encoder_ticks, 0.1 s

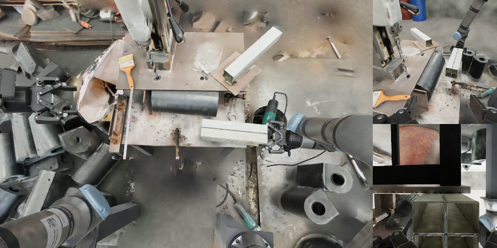R joints -113 -148 -98 -100 159 13, 455 -378 38, 4 100 -9, -100 4 1, 87. L joints -42 -83 -121 -107 41 -222, 429 282 366, 27 -82 -50, -95 -31 -1, 82. Camera 213 -112 893, 30 8 -95, 10 -99 -5
764,358,929,914,3855,2192,87,1565,1108,675,834,2515,-479,82

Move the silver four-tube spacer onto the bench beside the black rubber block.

768,362,923,921,3858,2195,88,1565,1108,675,834,2515,-479,82
